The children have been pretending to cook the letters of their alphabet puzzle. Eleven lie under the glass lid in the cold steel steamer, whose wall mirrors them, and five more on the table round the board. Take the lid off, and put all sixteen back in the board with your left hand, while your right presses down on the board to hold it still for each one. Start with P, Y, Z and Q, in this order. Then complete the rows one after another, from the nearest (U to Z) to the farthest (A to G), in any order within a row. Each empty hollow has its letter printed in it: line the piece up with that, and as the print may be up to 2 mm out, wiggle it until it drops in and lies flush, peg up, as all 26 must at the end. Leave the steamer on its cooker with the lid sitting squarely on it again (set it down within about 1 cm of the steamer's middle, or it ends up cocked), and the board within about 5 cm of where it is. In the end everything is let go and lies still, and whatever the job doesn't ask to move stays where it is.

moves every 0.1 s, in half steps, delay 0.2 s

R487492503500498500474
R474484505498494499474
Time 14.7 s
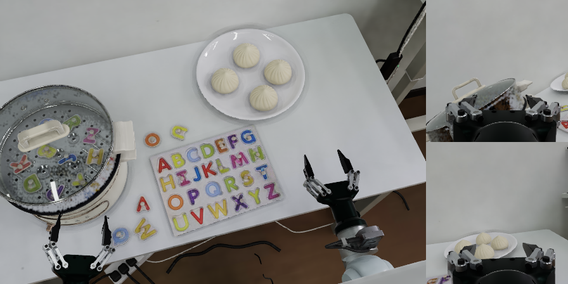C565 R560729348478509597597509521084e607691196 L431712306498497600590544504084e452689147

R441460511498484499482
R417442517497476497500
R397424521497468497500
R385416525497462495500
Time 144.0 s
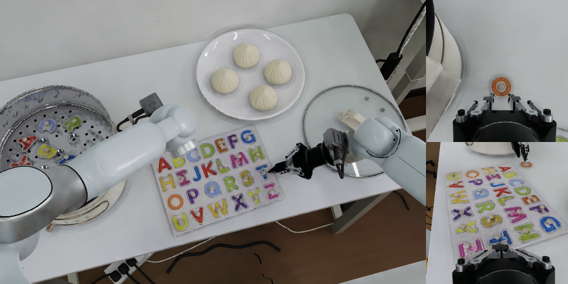C565 R533765348428569497496500600000e625671279 L458760367477592531581501558025e425646284

R503506497
R503506497
R503506497
R503506497
R503506497
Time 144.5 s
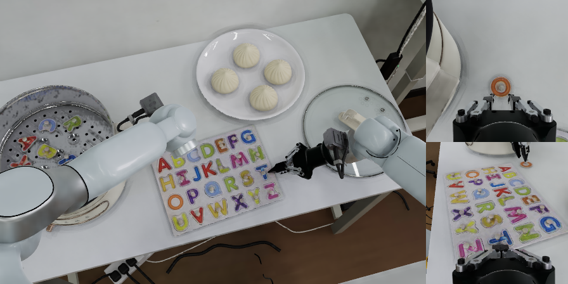C565 R533765348428569497496500600000e625671279 L458760368477592531581501558025e426647284

R503506497
R503506497
R503506497
R503506497
R503506497
R503506497 L495502505
R503506497 L491506510
R503506497 L486510513
R503506497 L486512515
R503506497 L488512513
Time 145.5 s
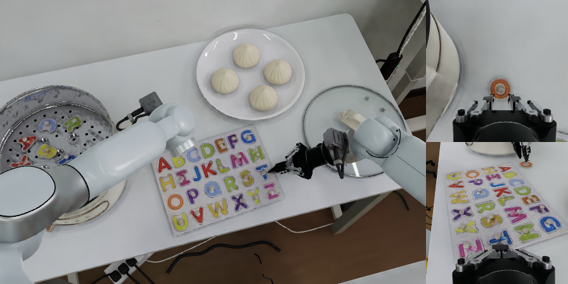C565 R533765348428569497496500600000e625671279 L458761369477592531582501558025e426647284

R503506497 L491512512
R503506497 L494512507
R503506497 L495512503
R503506497 L497508503
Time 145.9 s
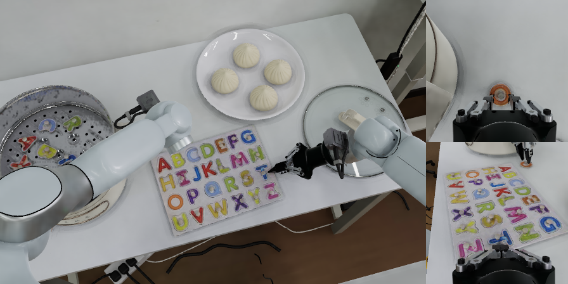C565 R533765348428569497496500600000e625671279 L456764372477592531582501558025e428649285

R503506497 L499506504
R503506497 L499502502502500501476
R503506497 L498502499500500500475
R503506497 L501502498500500500485
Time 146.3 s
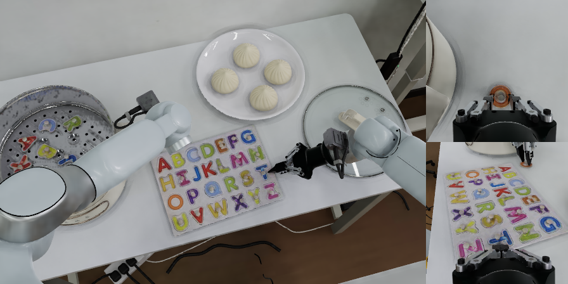C565 R533765348428569497496500600000e625671279 L455765372477592531582501558025e429650285

R503506497 L498500499500500500493
R503506497 L498500499500500500493
R503506497 L498500499500500500493
R503506497 L498486499
R503506497 L498470499
R503506497 L505442481507516504493
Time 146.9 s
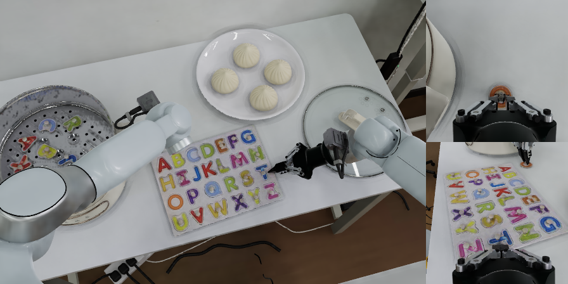C565 R533765348428569497496500600000e625671279 L455765372477592531582501557008e428649284

R503506497 L513422462514534510493
R503506497 L527446424513552514493
R503506497 L539474403513562514493
R503506497 L529496388506564510493
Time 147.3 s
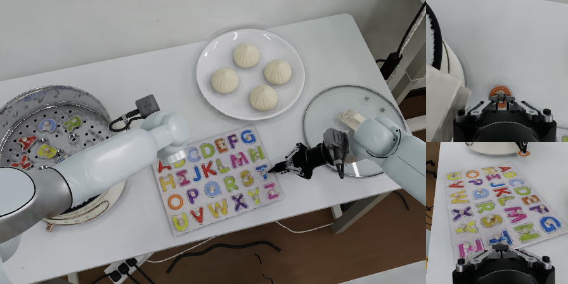C565 R533765348428569497496500600000e625671279 L456755367478589541590502544008e419641281

R503506497 L514498390500564508493
R503506497 L494498395493562504493e445426458
R503506497 L484502392487562503493e447424452
R503506497 L464510397484558500493
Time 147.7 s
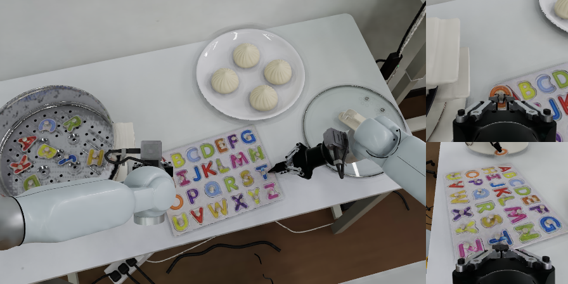C565 R533765348428569497496500600000e625671279 L460754346494586551600507500008e405631273

R503506497 L461522394479552494493
R503506497 L466540435485534496493
R503506497 L482554476490518497493
R503506497 L494546498496508499493
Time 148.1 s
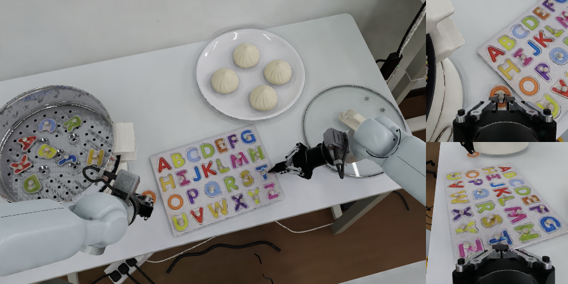C565 R533765348428569497496500600000e625671279 L456758325515591538591502460008e396621264

R503506497 L493530502
R503506497 L499512504500500500518
R503506497 L501504502500500500518
R503506497 L501498502502500501515
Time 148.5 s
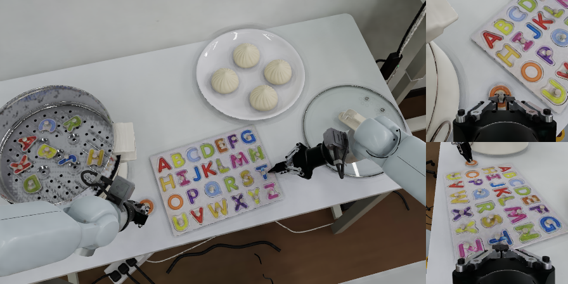C565 R533765348428569497496500600000e625671279 L454765323517592534589500455009e397624265

R503506497
R503506497
R503506497
R503506497
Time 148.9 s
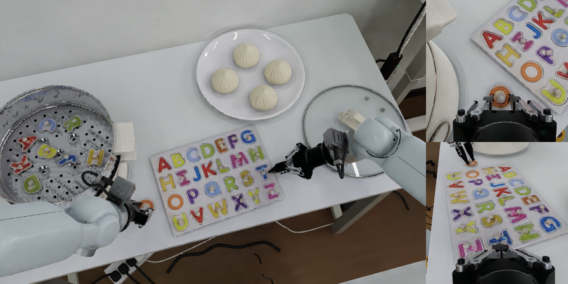C565 R533765348428569497496500600000e625671279 L454765323517592535589500455025e397624265

R503506497 L499486502
R503506497 L500472500498498501500
R503506497 L499472498493476502500
R503506497 L501478498491456504500
R503506497 L509490490487448503500
R503506497 L514496487483444502500
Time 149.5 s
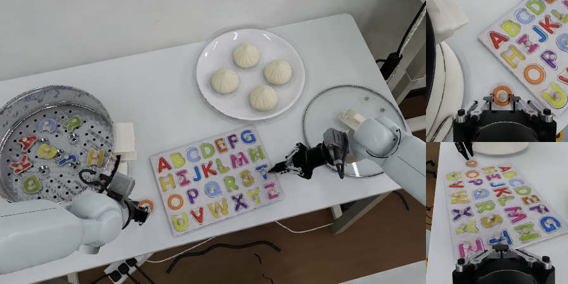C565 R533765348428569497496500600000e625671279 L453762323511594533594501466025e397622265

R503506497 L513498489484446500500
R503506497 L512496493486450498500
R503506497 L505498495490466499500
R503506497 L507500498494480498500
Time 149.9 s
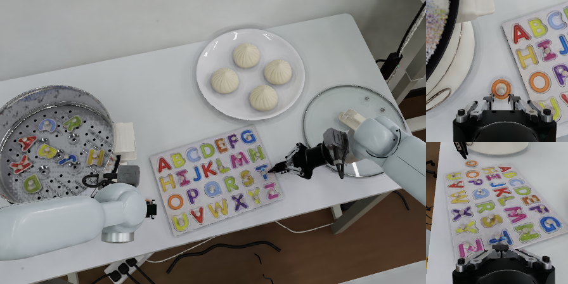C565 R533765348428569497496500600000e625671279 L454761320498597524600501506025e399626267

R503506497 L502500501498490499500
R503506497
R503506497
R503506497
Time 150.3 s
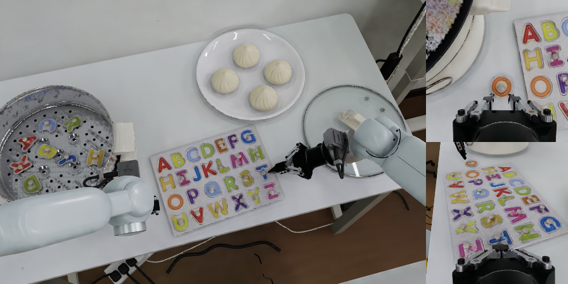C565 R533765348428569497496500600000e625671279 L455761320496598520598501519025e400628269

R503506497
R503506497
R503506497
R503506497
R503506497
R503506497
R503506497
R503506497
R503506497
R503506497 L499504504
R503506497 L498506508
R503506497 L497510512
R503506497 L498512514
R503506497 L497514512
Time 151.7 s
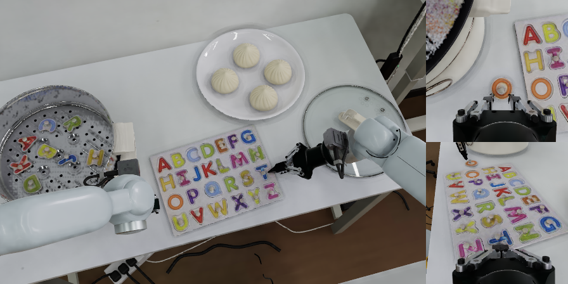C565 R533765348428569497496500600000e625671279 L454761321495598520598501519025e401628269

R503506497 L497514510
R503506497 L498512506
R503506497 L499512504
R503506497 L499510502
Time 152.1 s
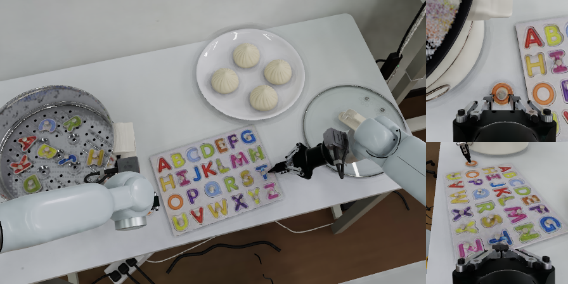C565 R533765348428569497496500600000e625671279 L454764323496598520598501519025e402630270

R503506497 L499508502e510492509
R503506497 L500504500500500500475e508490508
R503506497 L497498503500500500475
R503506497 L498498501500500500485
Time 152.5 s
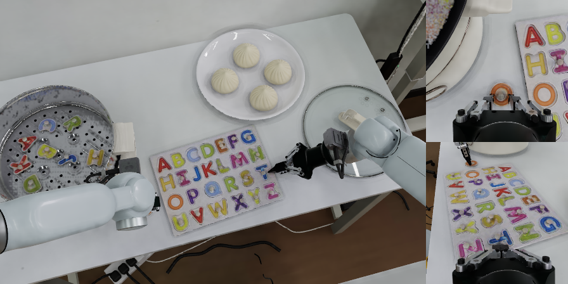C565 R533765348428569497496500600000e625671279 L454766323496598519598500519020e403630271

R503506497 L497498503500500500493
R503506497 L498498501500500500493
R503506497 L499498502500500500493
R503506497 L500484500
R503506497 L500470500
R503506497 L499464502502522501493
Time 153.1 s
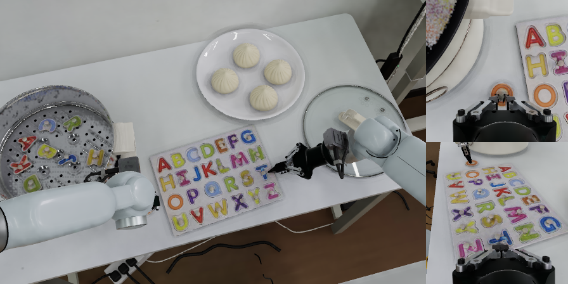C565 R533765348428569497496500600000e625671279 L454765323496598519598500519008e403629271

R503506497 L501466502502542499493
R503506497 L502472501501554498493
R503506497 L504474501502558501493
R503506497 L507480504502560501493
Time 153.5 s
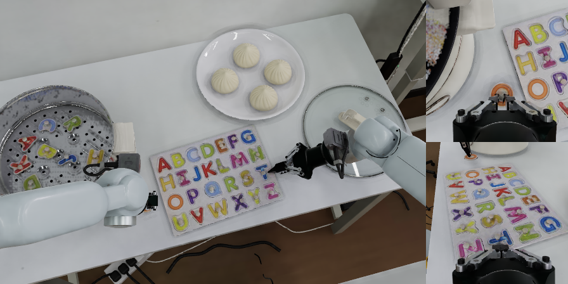C565 R533765348428569497496500600000e625671279 L455759324501598520600499498008e401623270

R503506497 L510486501501560498493
R503506497 L509490505500560500493
R503506497 L511492507500560500493e533458524
R503506497 L512496509500560500493e543458533
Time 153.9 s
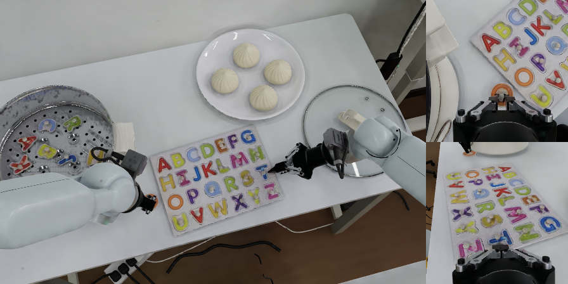C565 R533765348428569497496500600000e625671279 L457756324510598519592498460008e401617269

R503506497 L505498512502560501493
R503506497 L506500510502558501493
R503506497 L508500508500558500493
R503506497 L512500509500560500493
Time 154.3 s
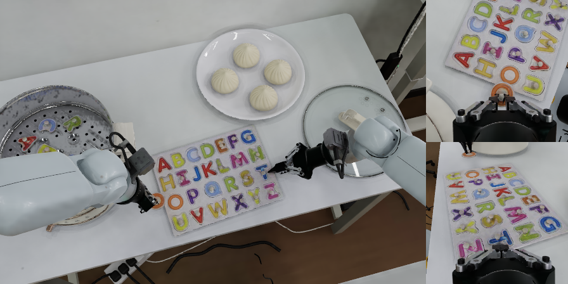C565 R533765348428569497496500600000e625671279 L461755324520597512561497421008e409610274

R503506497 L509500511500560500493
R503506497 L509500511500560500493
R503506497 L509500513500560500493
R503506497 L511500511500560500493e521522516
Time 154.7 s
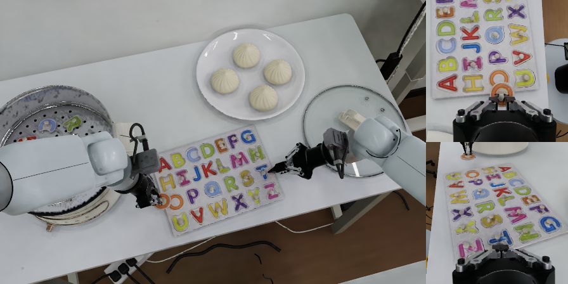C565 R533765348428569497496500600000e625671279 L464755324524597502526496403008e415609279

R503506497 L512502509500560500493e515530514
R503506497 L521504508499558498493
R503506497 L520504510498560499493
R503506497 L518506509498562499493e528536518
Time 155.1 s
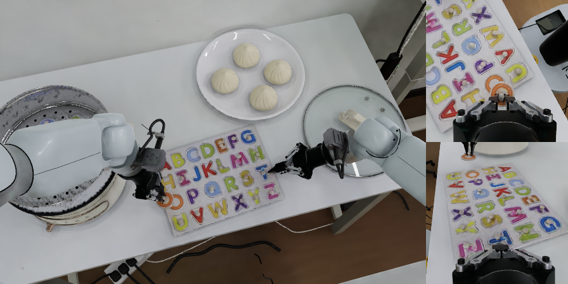C565 R533765348428569497496500600000e625671279 L466754326522597490475496403008e422612284

R503506497 L516508509498560499493e519544514
R503506497 L523514508499558498493
R503506497 L525518509498560499493
R503506497 L515524506498552499493e523550513
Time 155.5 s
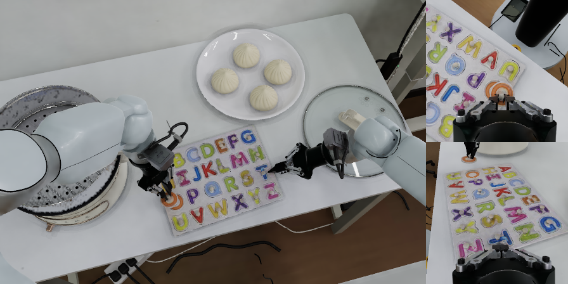C565 R533765348428569497496500600000e625671279 L469755327516597480435494424008e428618287

R503506497 L507526504500544500493e507556504
R503506497 L508530500499522498493
R503506497 L508532500499506498493
R503506497 L502522499e493532496
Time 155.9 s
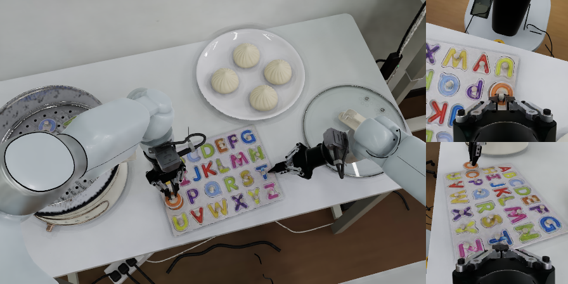C565 R533765348428569497496500600000e625671279 L471759329507596475413494451008e433626290

R503506497 L502510499e487520494
R503506497 L504502499
R503506497
R503506497
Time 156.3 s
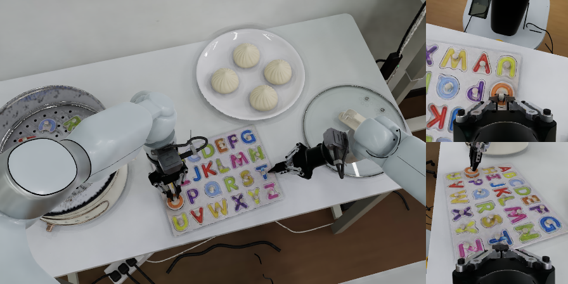C565 R533765348428569497496500600000e625671279 L472762329507596474412494453008e433631290

R503506497
R503506497
R503506497
R503506497
R503506497
R503506497
R503506497
R503506497
R503506497 L500500500502498501493
R503506497 L498502499502494501493
R503506497 L500502500500492500493
R503506497 L499504504502492499493e478520490
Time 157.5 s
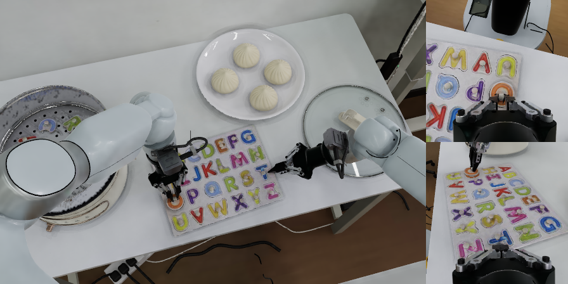C565 R533765348428569497496500600000e625671279 L472763328507596475413494451008e432631289

R503506497 L499504504e476524489
R503506497 L503506497
R503506497 L507504498
R503506497 L502504501
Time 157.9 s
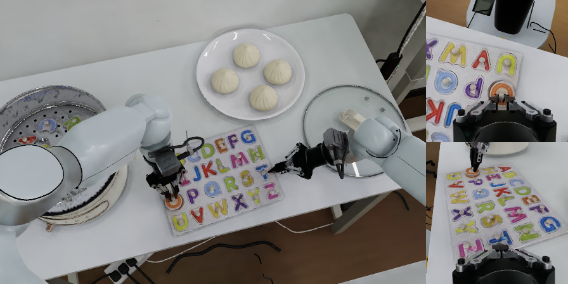C565 R533765348428569497496500600000e625671279 L471764329509597476415495448008e429634288

R503506497
R503506497 Le493516496
R503506497 L504502501e493518494
R503506497 L504502499
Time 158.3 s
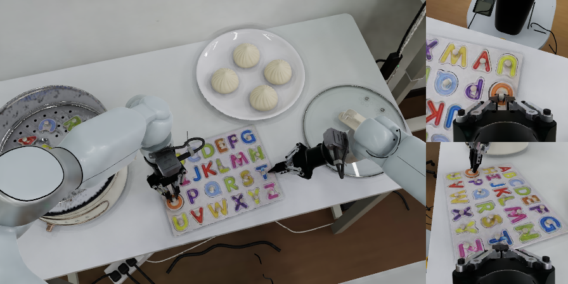C565 R533765348428569497496500600000e625671279 L471764329509597476415495448008e429634288

R503506497 L499502502
R503506497 L499500504
R503506497 L501500504
R503506497 L504502501
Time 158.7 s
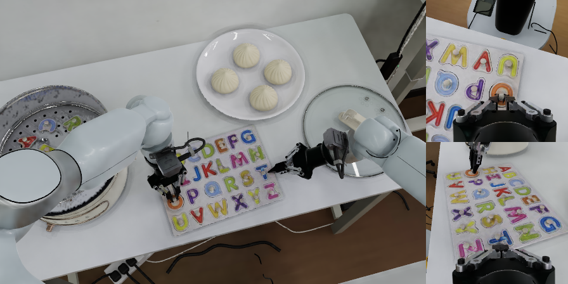C565 R533765348428569497496500600000e625671279 L472764329509597476415495448008e428636287

R503506497 L502502501
R503506497 L498502501502500499493
R503506497 L498502499504500499493e480506490
R503506497 L502502499505500497493e478504490
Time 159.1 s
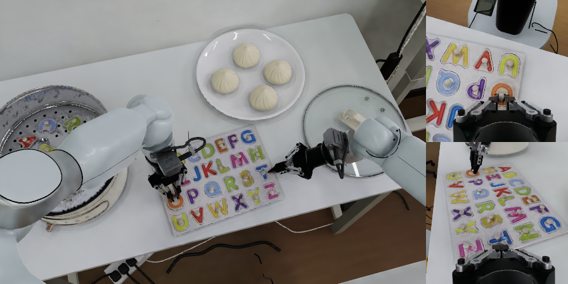C565 R533765348428569497496500600000e625671279 L472765329509597476415495448008e428636287

R503506497 L503502497505500497493
R503506497 L501502498507500498493
R503506497
R503506497
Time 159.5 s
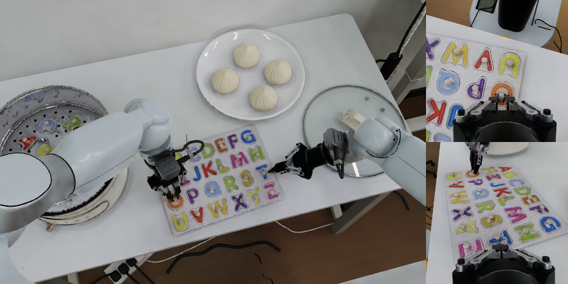C565 R533765348428569497496500600000e625671279 L472765329511597480415499448008e425637286

R503506497
R503506497
R503506497
R503506497
R503506497
R503506497
R503506497
R503506497
R503506497
R503506497
R503506497
R503506497 L500500500500500500518
R503506497 L500500500500500500518
R503506497 L500500500500500500515
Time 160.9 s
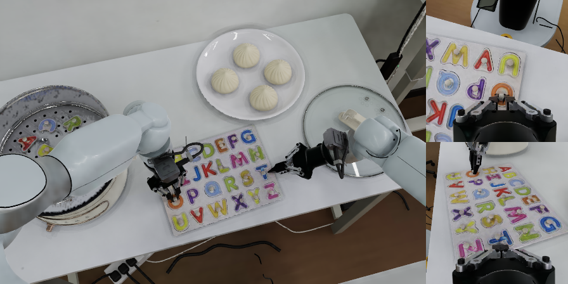C565 R533765348428569497496500600000e625671279 L472765329511598481415500448009e424636285

R503506497
R503506497
R503506497
R503506497
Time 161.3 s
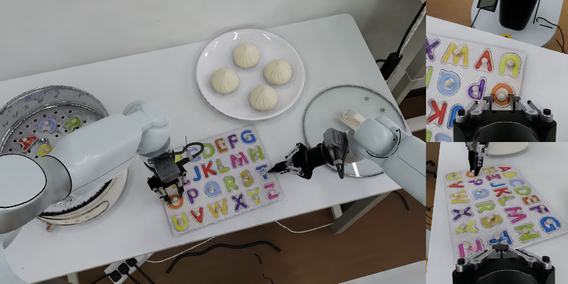C565 R533765348428569497496500600000e625671279 L472765329511598481415500448025e423636285

R503506497 L498484499
R503506497 L498470499
R503506497 L496430505498492499500
R503506497 L497398510499482498500
R503506497 L481374524501474498500
R503506497 L467368528499468496500
